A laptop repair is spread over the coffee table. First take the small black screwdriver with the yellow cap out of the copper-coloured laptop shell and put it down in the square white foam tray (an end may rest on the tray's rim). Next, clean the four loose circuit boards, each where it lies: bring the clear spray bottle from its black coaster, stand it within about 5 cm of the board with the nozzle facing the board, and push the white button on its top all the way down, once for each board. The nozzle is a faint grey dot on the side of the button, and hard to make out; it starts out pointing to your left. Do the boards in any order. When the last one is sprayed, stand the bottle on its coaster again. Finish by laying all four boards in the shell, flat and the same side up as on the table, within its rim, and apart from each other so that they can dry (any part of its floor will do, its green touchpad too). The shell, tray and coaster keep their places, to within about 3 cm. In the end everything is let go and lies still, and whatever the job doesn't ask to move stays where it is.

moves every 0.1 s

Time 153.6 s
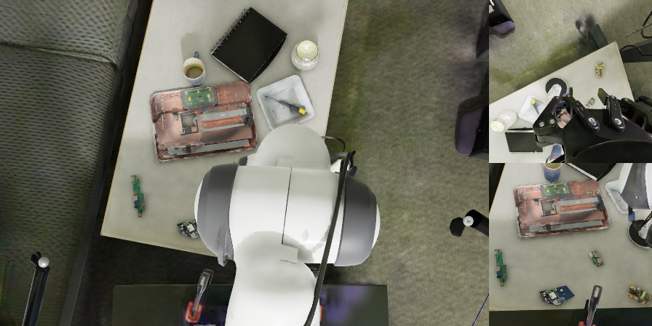C581 R531831285508599489439496421063e513662260

R497527466499505494500
R499524473500504494500
R499527473500504494500
R499529473500505493500
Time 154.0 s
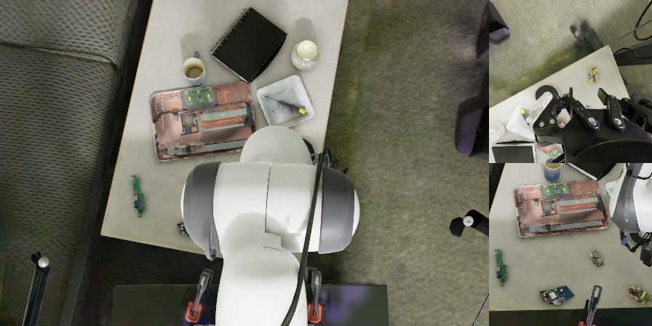C581 R529838276511598486437496423063e509669263

R499531472499505493500
R500526478500504494500
R501525482501504495500
R502522486501503495500
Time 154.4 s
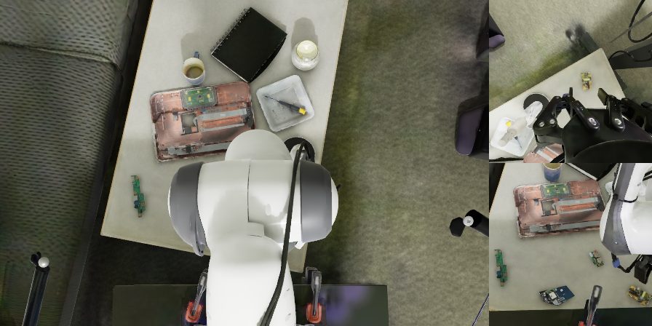C581 R527845267514597483434496425063e504676265

R503521489501503496500
R503519491502503496500
R503516493502503496500
R503513496502502497500
